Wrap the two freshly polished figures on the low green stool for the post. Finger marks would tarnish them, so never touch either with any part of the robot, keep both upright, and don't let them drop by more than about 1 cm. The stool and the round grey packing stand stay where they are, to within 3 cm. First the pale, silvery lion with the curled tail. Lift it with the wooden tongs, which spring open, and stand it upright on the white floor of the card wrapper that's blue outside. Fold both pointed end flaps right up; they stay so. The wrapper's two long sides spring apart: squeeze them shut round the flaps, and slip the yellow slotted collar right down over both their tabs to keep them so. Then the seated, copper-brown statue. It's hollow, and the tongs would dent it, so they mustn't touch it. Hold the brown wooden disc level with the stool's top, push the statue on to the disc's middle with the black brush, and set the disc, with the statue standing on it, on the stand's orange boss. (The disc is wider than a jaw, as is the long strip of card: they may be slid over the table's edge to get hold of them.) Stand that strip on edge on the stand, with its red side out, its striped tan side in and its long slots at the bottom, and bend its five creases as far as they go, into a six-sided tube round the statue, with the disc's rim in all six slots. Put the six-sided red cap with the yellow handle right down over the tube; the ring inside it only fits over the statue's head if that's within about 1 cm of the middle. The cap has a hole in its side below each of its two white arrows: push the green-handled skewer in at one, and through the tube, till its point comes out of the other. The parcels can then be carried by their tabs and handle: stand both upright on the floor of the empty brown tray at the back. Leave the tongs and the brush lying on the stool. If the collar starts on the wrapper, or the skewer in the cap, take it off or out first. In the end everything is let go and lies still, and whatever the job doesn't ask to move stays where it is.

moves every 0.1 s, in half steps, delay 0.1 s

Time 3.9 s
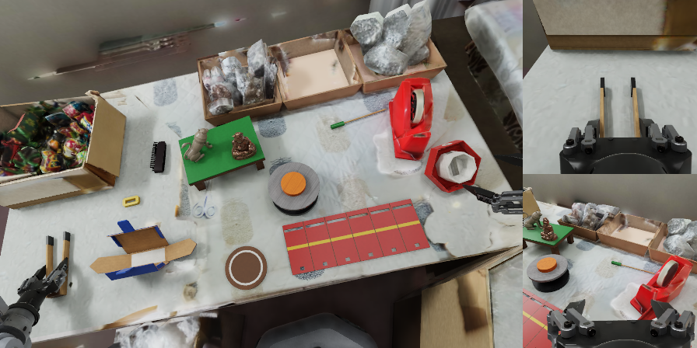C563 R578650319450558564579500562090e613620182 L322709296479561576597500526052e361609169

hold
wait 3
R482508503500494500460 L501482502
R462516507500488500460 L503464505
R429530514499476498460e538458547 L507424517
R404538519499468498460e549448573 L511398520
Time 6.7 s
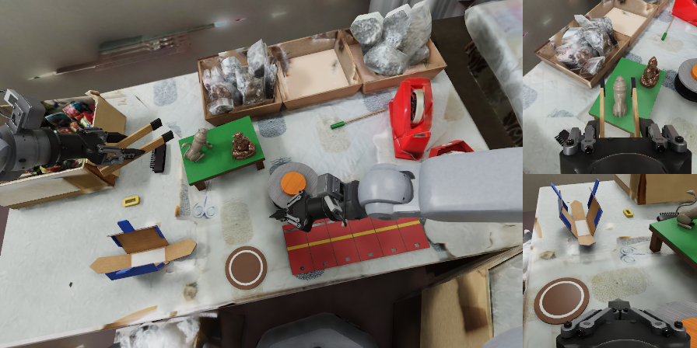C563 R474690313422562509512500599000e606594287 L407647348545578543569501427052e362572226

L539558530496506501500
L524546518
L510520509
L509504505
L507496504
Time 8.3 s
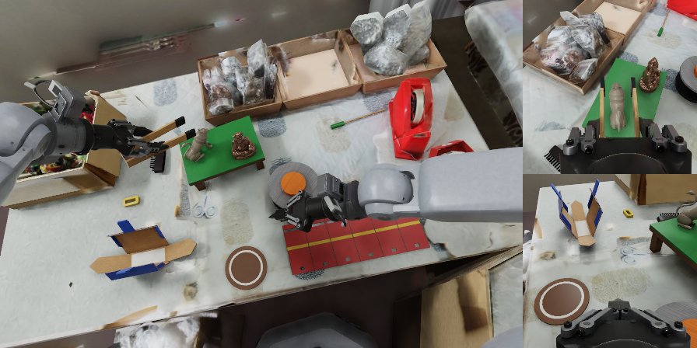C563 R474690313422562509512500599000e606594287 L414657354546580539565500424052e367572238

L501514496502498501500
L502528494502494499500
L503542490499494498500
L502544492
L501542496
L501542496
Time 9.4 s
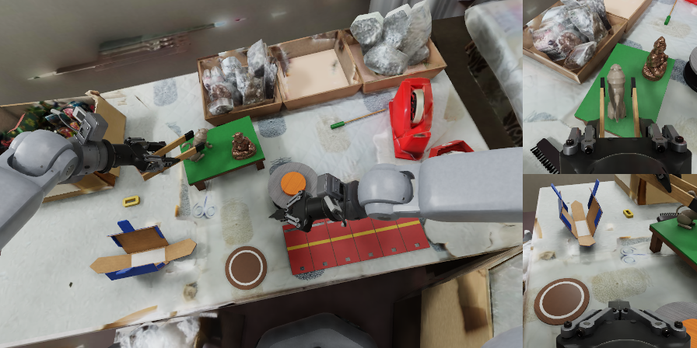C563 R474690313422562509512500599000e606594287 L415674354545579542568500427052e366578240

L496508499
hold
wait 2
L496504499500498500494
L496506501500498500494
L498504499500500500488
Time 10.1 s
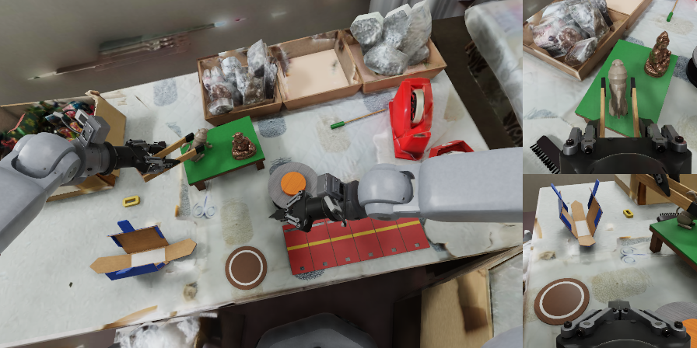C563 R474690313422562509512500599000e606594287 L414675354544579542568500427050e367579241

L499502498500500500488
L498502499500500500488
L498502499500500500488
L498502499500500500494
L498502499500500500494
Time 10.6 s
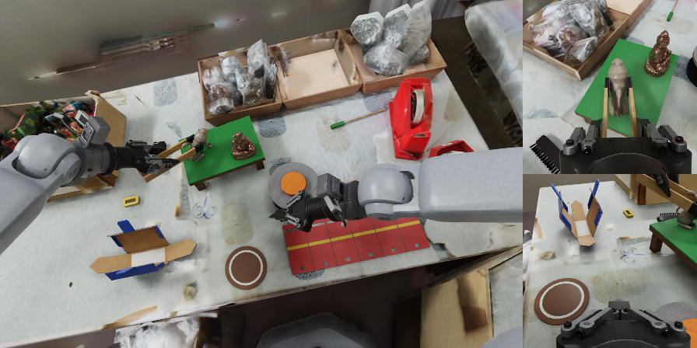C563 R474690313422562509512500599000e606594287 L414676354544579542568500427044e367579241

L499502498500500500494
L499500498500500500504
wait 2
L498502499500500500490
L498502499
L501500498
hold
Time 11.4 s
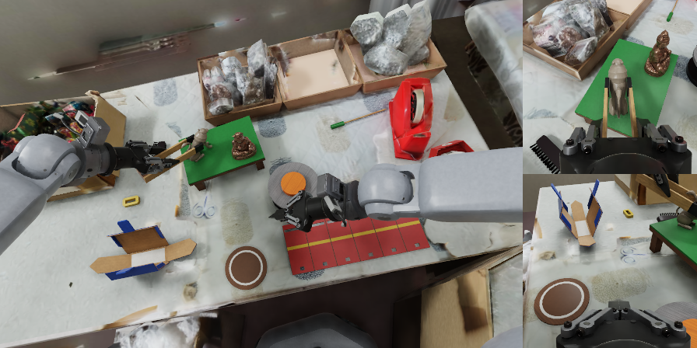C563 R474690313422562509512500599000e606594287 L414676354545579542568500427044e366579241

hold
L500492500
L500484500
L500486500
L501490502
L502494501
L501494502
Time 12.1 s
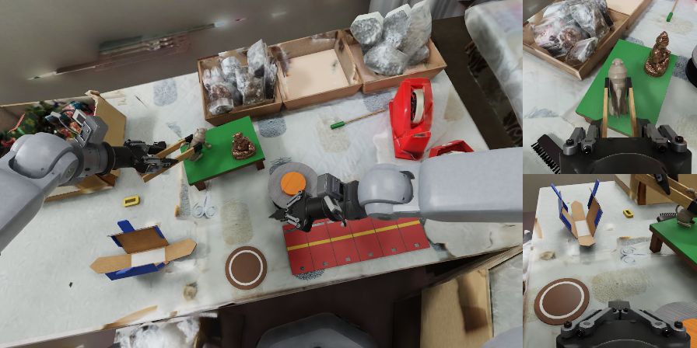C563 R474690313422562509512500599000e606594287 L413675353544579542568500427044e366578240

L501494502
L501494502
L501494502
L501494502
L501494502
L501496502
L501496502
L501496502
L501496502
L501478502
L501458502
L502430501
L501414498
L487414480502506499490
L472422460502512499490
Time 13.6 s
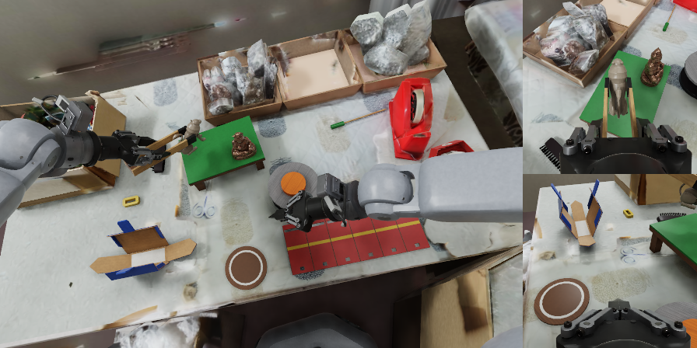C563 R474690313422562509512500599000e606594287 L413661352545579541568500426044e366573236

L452454438500518500490
L443478425500520500490
L435496416501520498490
L438498415501522498490
L440500415501522498490
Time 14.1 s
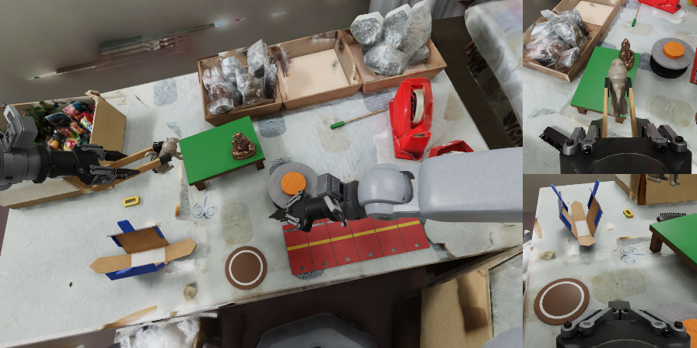C563 R474690313422562509512500599000e606594287 L401652334552579533553500415044e361572221

L437498417500520500490
L433498415500520500490
L437496418501522498490
L435498418501520498490
L435498418500520500490
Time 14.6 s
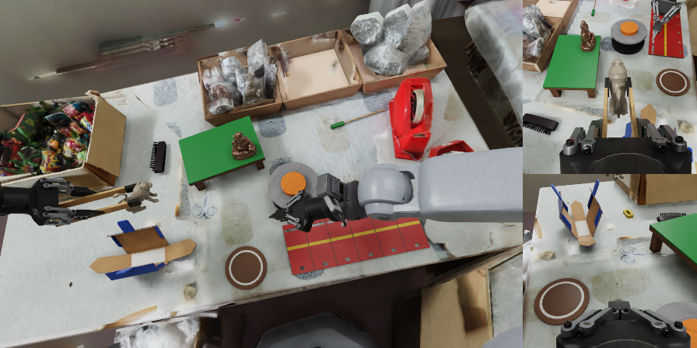C563 R474690313422562509512500599000e606594287 L386652311559578520534499406044e357576208

L440506421500520500490
L443516426501518498490
L457544448501512498490
L472568469
L491580483e502498515
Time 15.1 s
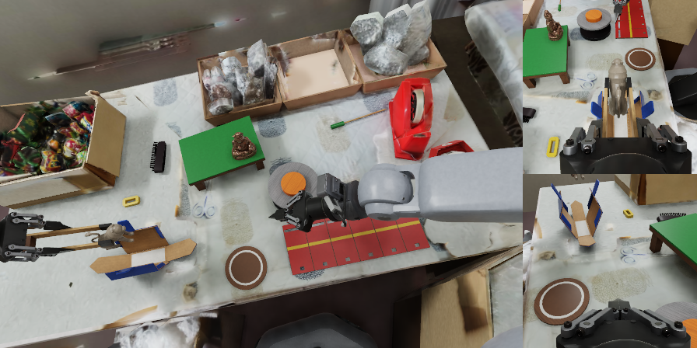C563 R474690313422562509512500599000e606594287 L373657295561578512519500402044e356580202

L497580491e503494526
L500566494
L499552496
L501528498
L500510500
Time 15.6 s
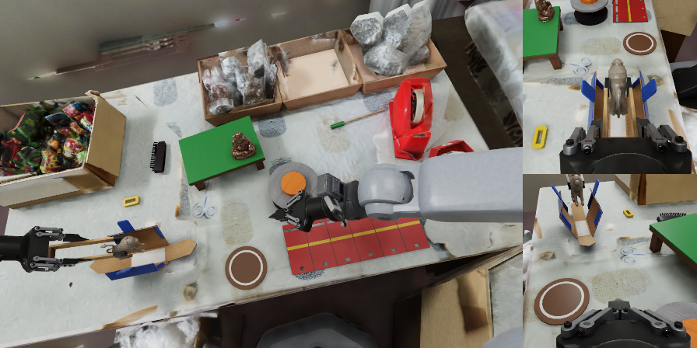C563 R474690313422562509512500599000e606594287 L372673293561578512519500402044e356580205

hold
hold
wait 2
L502518501499502502490
L502536501
L503550497
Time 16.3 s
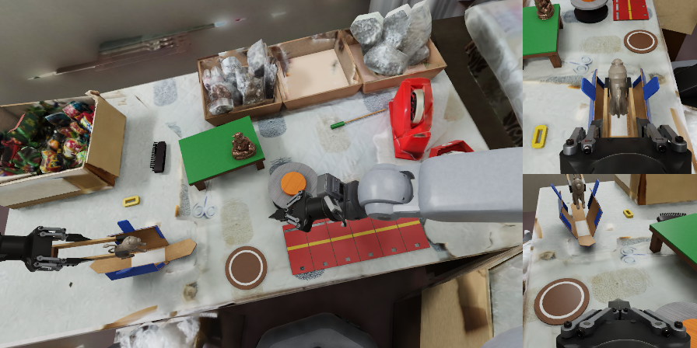C563 R474690313422562509512500599000e606594287 L372675294561578512518500402044e356581207

L500556494499500502490
L500556494
L500556494
L499546496
L499538496
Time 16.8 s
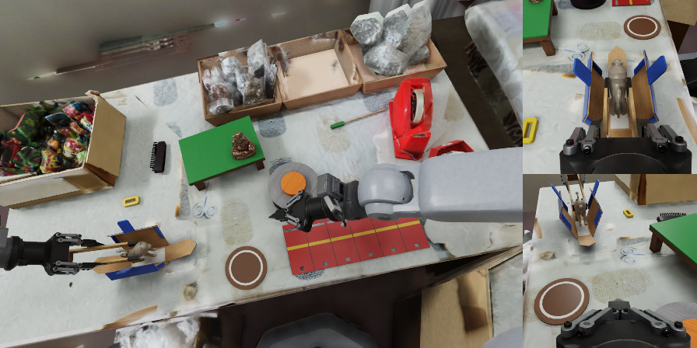C563 R474690313422562509512500599000e606594287 L373688293560579512518501402044e356583211

L501528498
L501522498
L498512499
L498504499
hold
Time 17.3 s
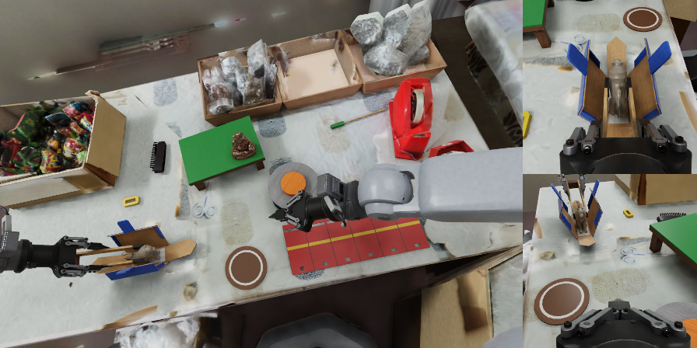C563 R474690313422562509512500599000e606594288 L372694293560579511518500402044e356585214

hold
hold
R487510494500496494500 L501500498500500500514
R474522488500494487500 L501500498500500500507
R460530482499492483500
R454536478497492480500
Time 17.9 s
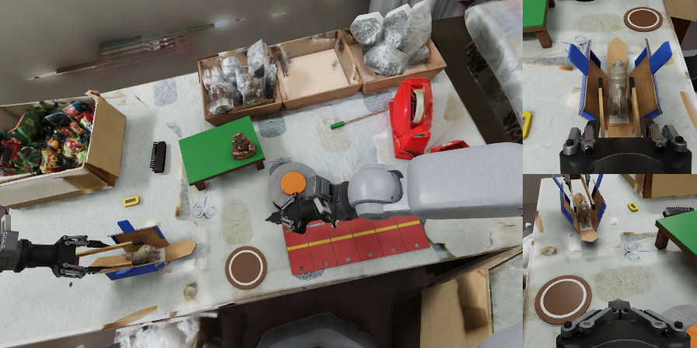C563 R470693311426566507509500600000e600594293 L372693293560579512518500402053e356584214

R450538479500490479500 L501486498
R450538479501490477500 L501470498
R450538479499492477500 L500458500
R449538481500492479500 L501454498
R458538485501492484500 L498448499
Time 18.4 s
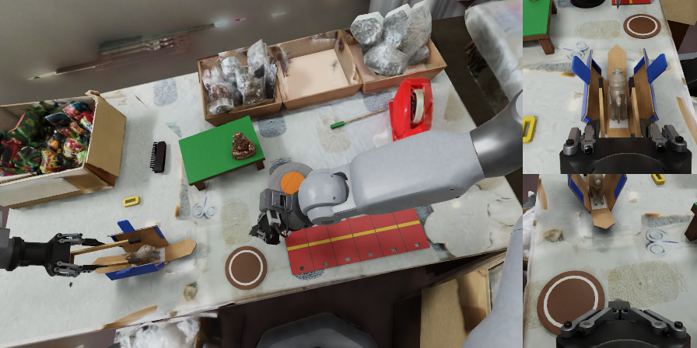C563 R458703305440580501501500600000e580594306 L373687293561579512518500402052e356583211

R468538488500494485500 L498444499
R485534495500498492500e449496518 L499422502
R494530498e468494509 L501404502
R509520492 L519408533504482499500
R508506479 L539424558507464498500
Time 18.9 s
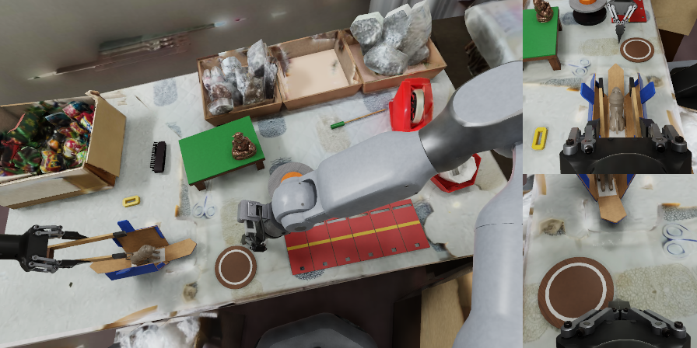C563 R453711303447585500498499600000e566595312 L373669294560579513521500402052e356580203

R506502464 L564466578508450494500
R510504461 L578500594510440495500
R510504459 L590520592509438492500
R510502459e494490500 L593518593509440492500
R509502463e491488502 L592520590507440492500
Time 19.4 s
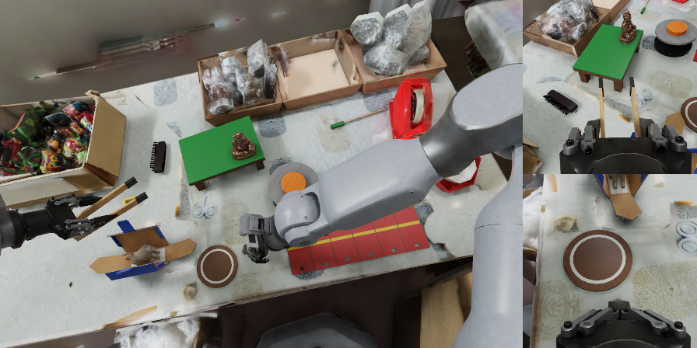C563 R454711296446584500498499600000e566596312 L387664319546573550569506428052e356582196

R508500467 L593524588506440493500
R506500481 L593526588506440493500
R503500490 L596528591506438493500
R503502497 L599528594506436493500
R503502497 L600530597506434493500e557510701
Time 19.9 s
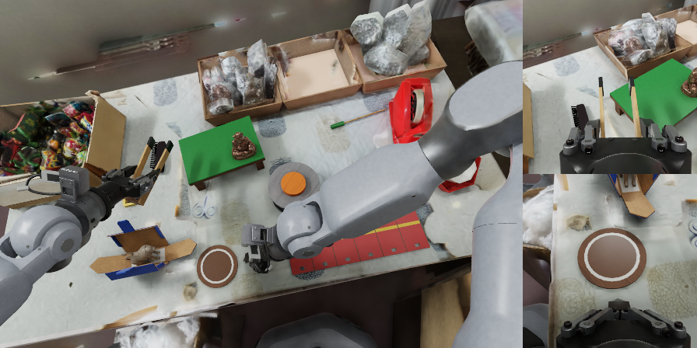C563 R455711291447585500498499600000e565595312 L405667344513566574598504479052e359580216

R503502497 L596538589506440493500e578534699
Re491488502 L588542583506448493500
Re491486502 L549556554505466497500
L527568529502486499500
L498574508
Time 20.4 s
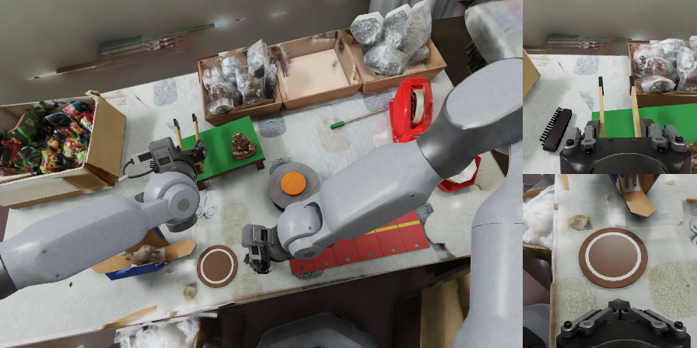C563 R455711291447584499498500600000e564594312 L424677363482561577597499524052e375587256

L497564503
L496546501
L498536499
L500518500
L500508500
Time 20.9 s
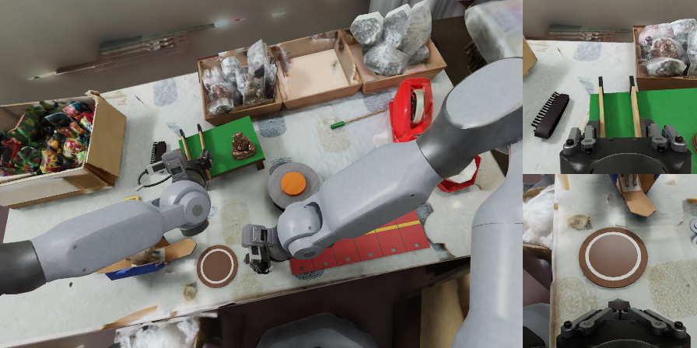C563 R455711291447585499498499600000e564593312 L423689363481562576597499525052e378594260

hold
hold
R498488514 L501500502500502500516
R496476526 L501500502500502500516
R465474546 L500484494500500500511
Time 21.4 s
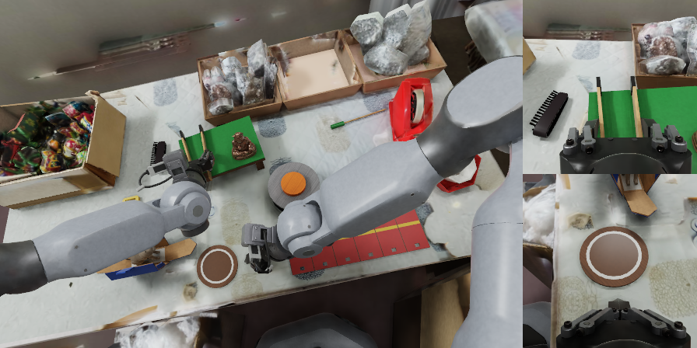C563 R455710291448585498497500600000e563593313 L424690364481562576597499525061e378594259

R438478553 L499466489
R416486550 L504434480
R410492550 L506412473
R423502540 L477418458502514501500
R438508532 L448436443502524501500
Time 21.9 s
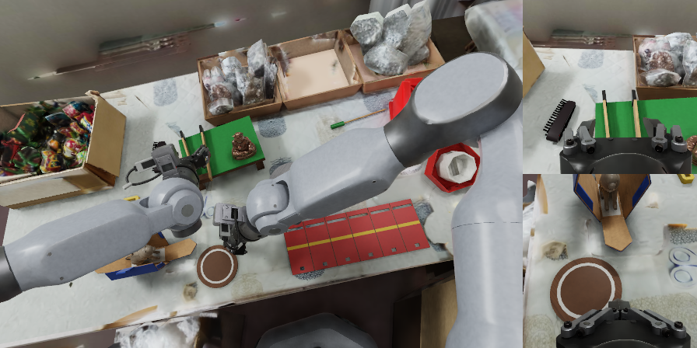C563 R440708302447585499497500600000e553591314 L423676359482561577597499523067e373587252

R468518517e463508504 L406476430500526500500
R485522508e479510502 L402496431500532500500
R502518492 L386512426499530502500
R501506477 L386510428500530500500e462532328
R503500461 L385510430500530500500e479540341
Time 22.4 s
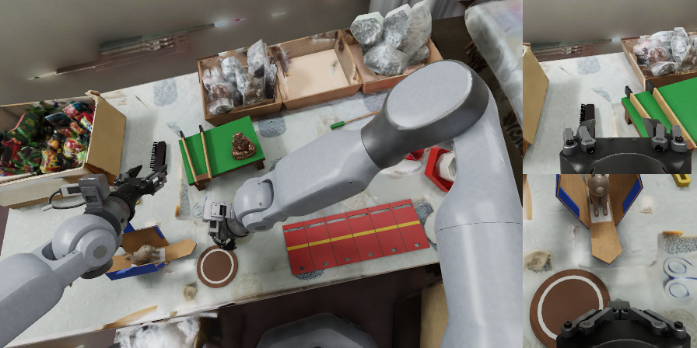C563 R434711304447585500498499600000e546594315 L402671343505560580600499494067e357585215

R505500456 L376508434500528500500
R506500454 L378508434500528500500
R505500456 L373508435500528500500
R505500456 L375508436500528500500
R505500456 L370506438501528502500
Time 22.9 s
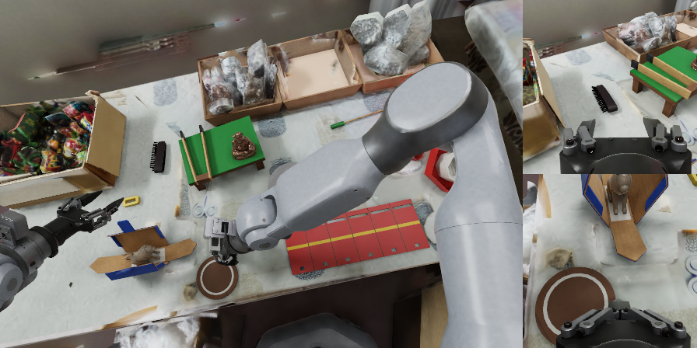C563 R436711295447585500498498600000e546595315 L376672326531559574593498463067e355593187

R504500459 L371508436501528502500
R503500461 L371510436501528502500
R502500473 L381530429499526502500
R498500485 L390546421499522504500
R497500495 L418576413497516503500
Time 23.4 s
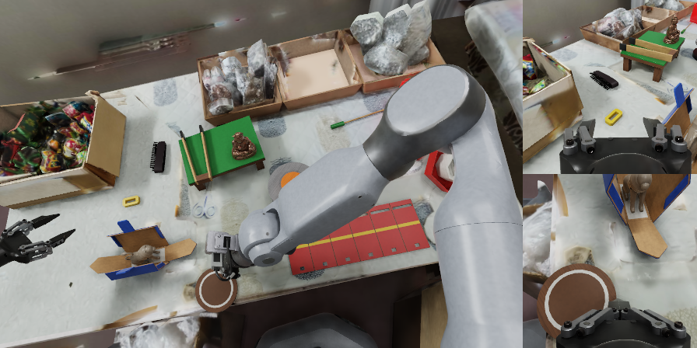C563 R437711288447585500498499600000e546596315 L349674310551557564578500438067e355593191

R497500495 L443592412495510503500
R497500495 L475602417493504502500
R497500495 L492596431
R497500495 L502570451
R497500495 L501550463
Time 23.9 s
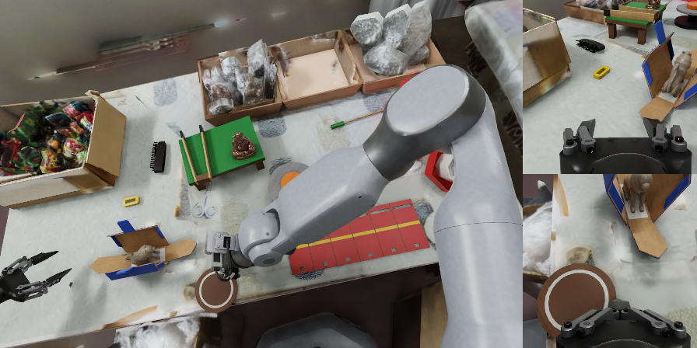C563 R437711288447585500498499600000e546596315 L341694291554558560574501433067e354596198

R499500496 L501524484
L500512492
hold
hold
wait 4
R498486512 L506508500500500500460
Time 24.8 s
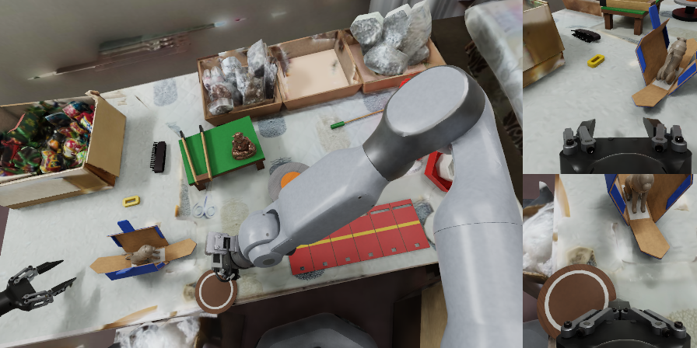C563 R437711288447585499498499600000e547596315 L341699288554559560574500433067e354597198

R495472524 L513518500500500500460
R484466547500496521500 L526530497501500498460
R476472560498490541500 L533536495501502498463
R490498562496488547500 L539532495498502499474
R488508555495486551500 L537522501498500499489
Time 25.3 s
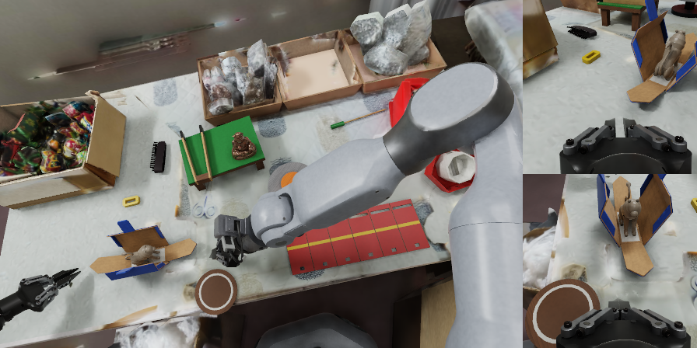C563 R433705294431572493490501600000e554597315 L345704288554559560574501433006e354598199

R479516542495492538500 L539512503
R469520533499498523500 L537510503
R455510512500498513500e454514507 L539506503
R453508505e441498509 L539506503
R457508504 L532506503
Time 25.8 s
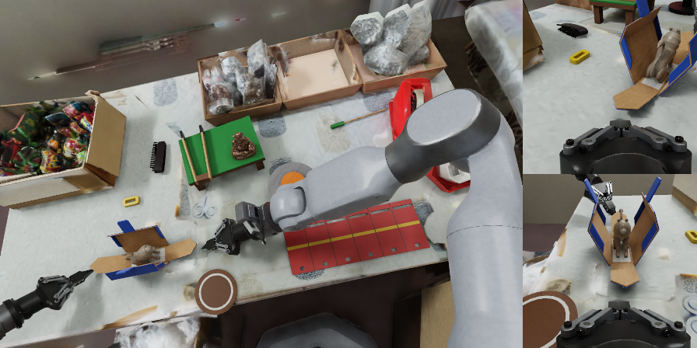C563 R425708299416552486484501599000e556608314 L353708289554559560574501433000e354597197

R463506506 L529504502
R479488506 L516488501
R491470508e491468503 L506472500
R489456509e493458504 L508462502
R484456504 L515458507
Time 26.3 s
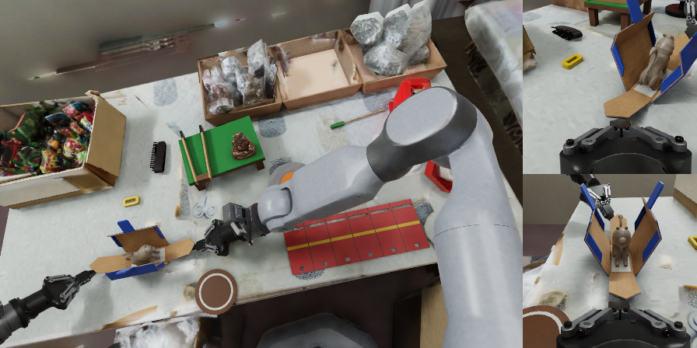C563 R419706299416552486484501599000e549606315 L358706289554559560574500433000e355596192

R477460499 L524458509
R470460502 L528460511
R466464500 L534464510
R465466500 L536466511
R461470499 L539472510
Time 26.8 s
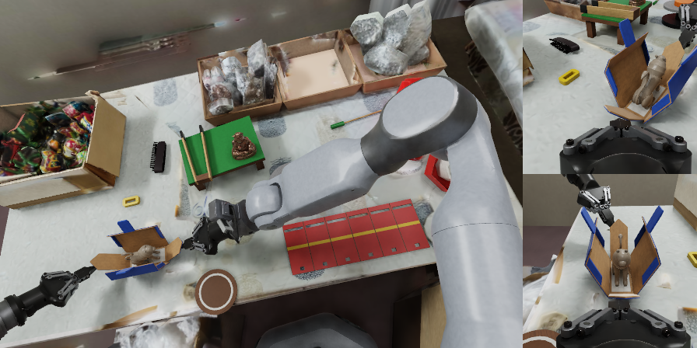C563 R414698298416553486484501599000e546601315 L363697290554559560574500433000e356596182

R458472500 L541476510
R458480502 L543482509
R455482503 L545484511
R457488504 L541490508
R461492503e482518499 L538494507
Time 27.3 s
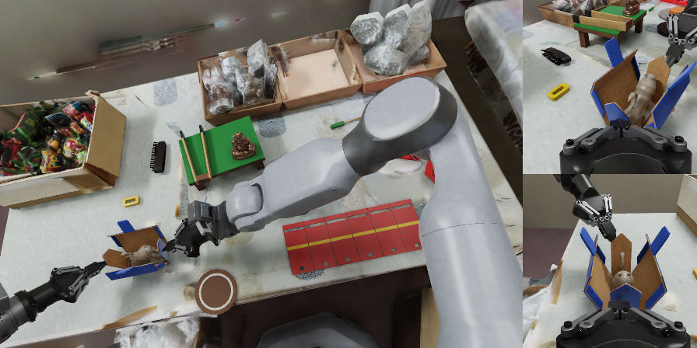C563 R404694296416553485484501599000e539600315 L373694292554559560574500433000e357598176

R478496504e494516500 L522496504
R490496505 L510496503
R510494509 L492496498
R526494512 L476496495
R536496513 L461498497
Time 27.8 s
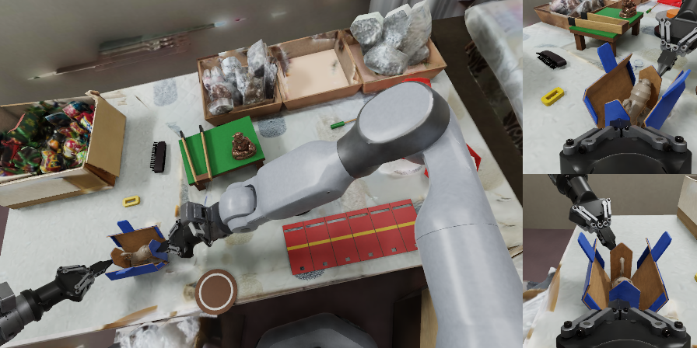C563 R402694296416552486484501599000e539602315 L375693292555559560574500433000e358598175

R534496512 L459500496
R521496508 L476502497
R507496506 L490502497
R499496504
R498496508
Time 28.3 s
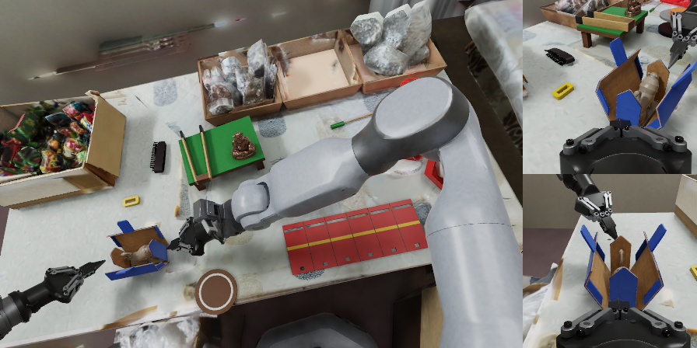C563 R408694296416553486484501599000e543601315 L369693292554559560574500433000e357598177

R498496508
R498496508
R498496508
R498496508
R499496504
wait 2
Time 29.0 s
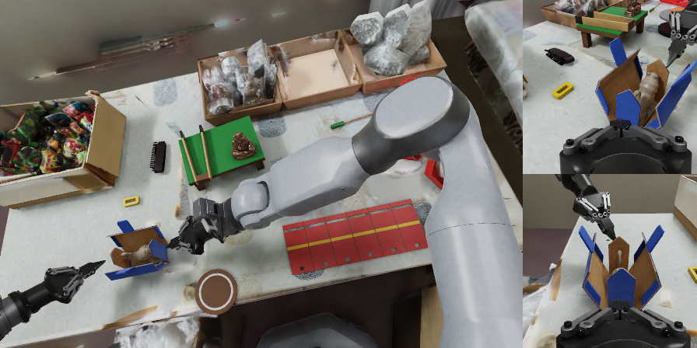C563 R408694297416552486484500599000e544601315 L369693291554559560574500433000e357598177

hold
R500498500500500500540 L484494506498496501540
R500500500500500500540 L468490509496492501540
R511506503500500500540 L442480533491480503540
R524514505500500500540 L428478552486470504540
R521532508499500502540 L450476591483462507530
R509546505499500502538 L474488613479456508518
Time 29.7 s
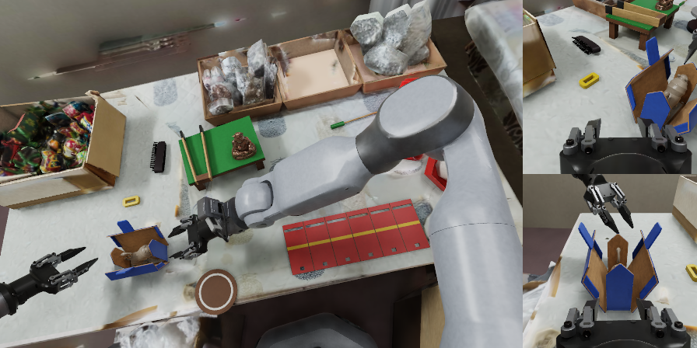C563 R410695298416552486484500599060e545602315 L357691298542566562585496447058e357597180

R501554504499500502522 L505488623477458508505
R494550505499500504509 L508494619477458508500
R483538501 L527502600477458508500
R471526498 L542514575475456507500
R460510494 L568526545473458507500
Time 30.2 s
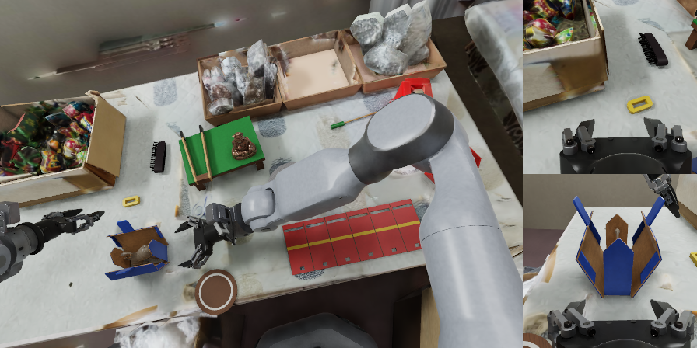C563 R408705299414550486483500599089e541609315 L355690326510581558599495490069e355590201

R459504496 L581528528475462507500
R463500497e463502497 L573524514482474505500
R467500498e468500497 L554518508487482502500e518476566
R483502501 L524508503494490500500e512480537
R494502505 L508500502
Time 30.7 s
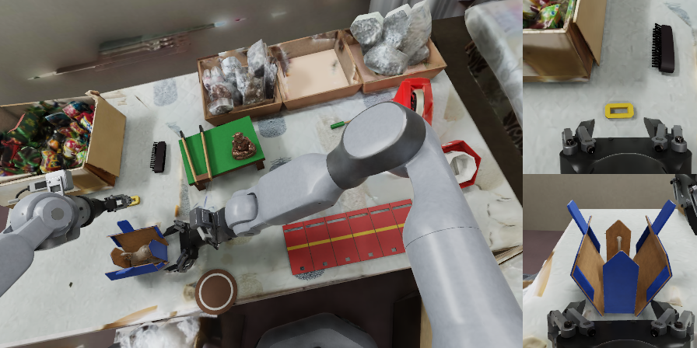C563 R399706297414550485483500599089e533611314 L370696331492590544598500518069e357586221

hold
hold
hold
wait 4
R502498501500500500460 L496518507
R504498499500500500460 L493536515
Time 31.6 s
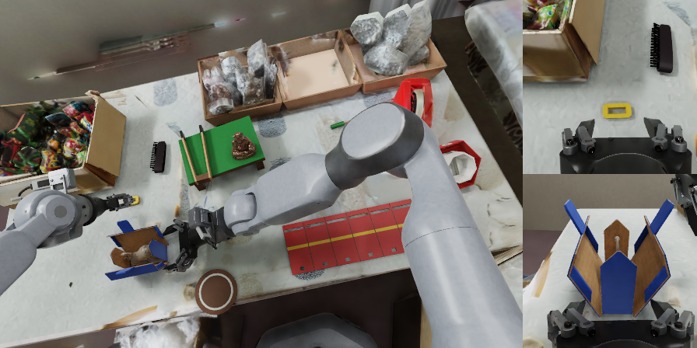C563 R399706297414550486483500599084e533611314 L370696332492590543598500519069e358585223

R502498501500500500465 L492552519
R502498501500500500484 L492556521
R502498501500500500494 L492550519e517504547
R502498501500500500494 L493542517e517500543
R502498501500500500494 L493522508
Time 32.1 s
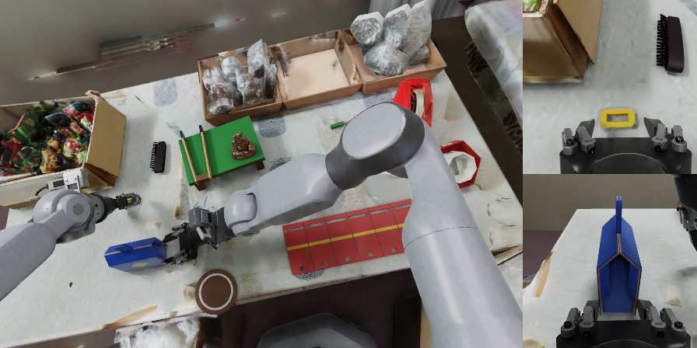C563 R399706297414550486484500599051e533611314 L369708337492590543598500518069e361588232

R502498501500500500504 L495508503
hold
hold
hold
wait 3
L500500500500500500460
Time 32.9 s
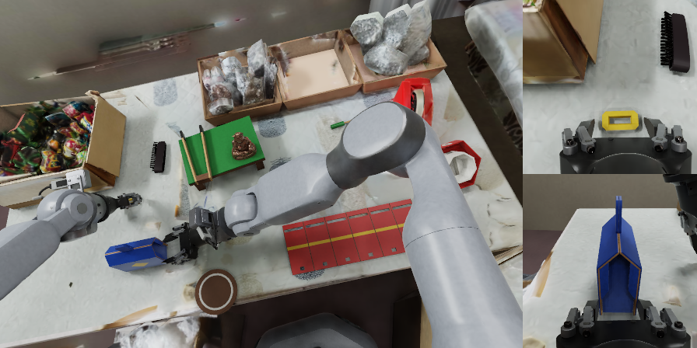C563 R400706297414550486484500599051e533611314 L369709338492590543598500519069e362588234

L500500500500500500460
L500500500500500500460
L500500500500500500460
L500500500500500500460
L500500500500500500460
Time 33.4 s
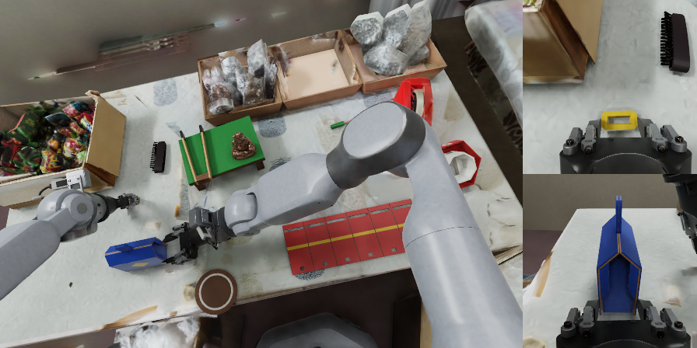C563 R400706297414550486484500599051e533611314 L369709338492590543598500519050e362588234

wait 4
L501484498
L503466497
L504432493
L507410490
L511388493
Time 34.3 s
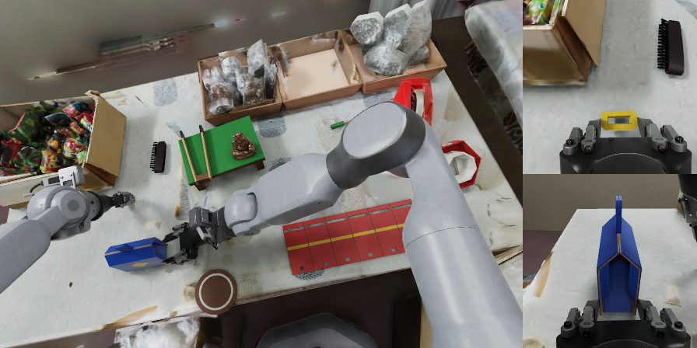C563 R400706297414550486484500599051e533611314 L368701336491590542598501519050e361584230

L513378491e499440456
L518380482e502438451
L515388469
L527418445
L535436433
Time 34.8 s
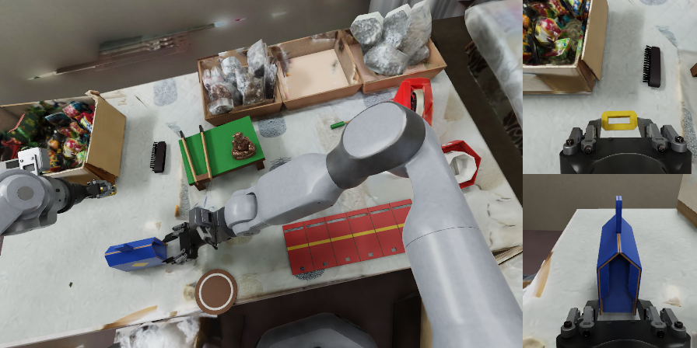C563 R400706297414550486484500599051e533611314 L371673331491590543598501519050e360573217

L543468419e496484424
L547484418e499490427
L542502415500504500490
L546510416
L546512418e495538427
